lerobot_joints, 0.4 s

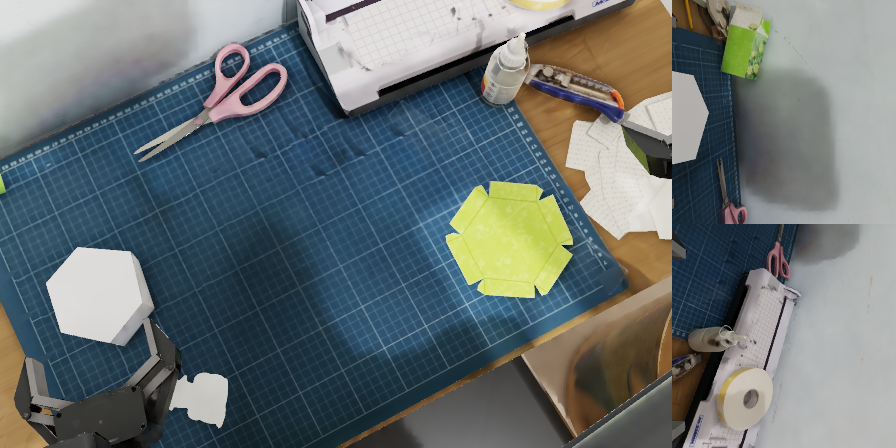R joints 53 -9 -41 -158 -22 49 30, 259 -328 225, 78 22 -59, 27 -96 0, 107. L joints 35 20 -7 -109 10 -12 3, 348 207 94, 96 -19 -20, -20 -98 -1, 107. Camera 172 37 836, 19 -11 -98, -51 -86 0
{"right_j1.pos": 53.0, "right_j2.pos": -9.4, "right_j3.pos": -40.6, "right_j4.pos": -158.1, "right_j5.pos": -22.4, "right_j6.pos": 48.6, "right_j7.pos": 30.3, "right_grip.pos": 100, "left_j1.pos": 35.4, "left_j2.pos": 19.6, "left_j3.pos": -7.5, "left_j4.pos": -109.3, "left_j5.pos": 9.9, "left_j6.pos": -11.7, "left_j7.pos": 3.1, "left_grip.pos": 100}

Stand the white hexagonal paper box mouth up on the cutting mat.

{"right_j1.pos": 53.0, "right_j2.pos": -9.4, "right_j3.pos": -40.6, "right_j4.pos": -158.1, "right_j5.pos": -22.4, "right_j6.pos": 48.6, "right_j7.pos": 30.3, "right_grip.pos": 100, "left_j1.pos": 34.4, "left_j2.pos": 19.6, "left_j3.pos": -8.6, "left_j4.pos": -106.2, "left_j5.pos": 9.9, "left_j6.pos": -15.6, "left_j7.pos": 3.0, "left_grip.pos": 100}
